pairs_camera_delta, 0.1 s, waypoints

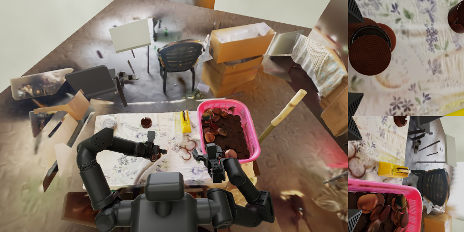R 180 185 1168, -14 -35 93, 98 -17 8, 108. L -129 252 1349, 3 28 96, 99 8 -6, 108. Camera 1348, -1 -57 -82

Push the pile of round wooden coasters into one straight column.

L: position x=-4 y=-5 z=+32 rotation rx=-4.7 ry=-2.2 rz=-3.4
